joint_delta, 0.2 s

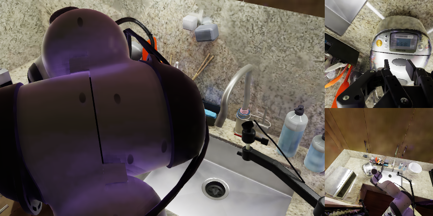R joints -11 9 1 -114 -16 150 15, 688 -131 450, 43 -20 -88, 26 96 -9, 35. Camera -112 13 1004, 72 -32 -62, -41 -91 0

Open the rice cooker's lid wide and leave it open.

R512638479642468526565499
